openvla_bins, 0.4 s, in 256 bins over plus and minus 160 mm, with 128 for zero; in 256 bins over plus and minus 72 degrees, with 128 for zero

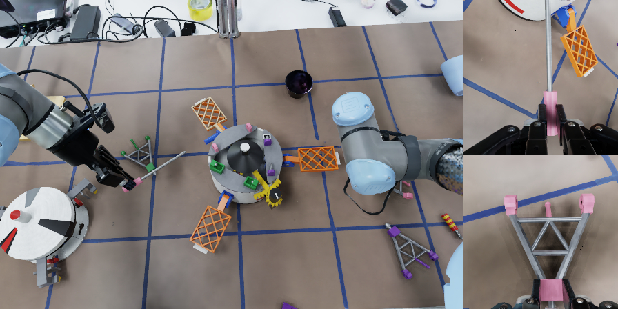R 383 55 821, 46 47 75, -25 88 -39, 25. L -230 62 666, 52 58 63, 45 44 -78, 13. Camera 803, -4 -42 -91

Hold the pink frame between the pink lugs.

128 129 128 128 128 128 116 128 128 128 128 128 128 0
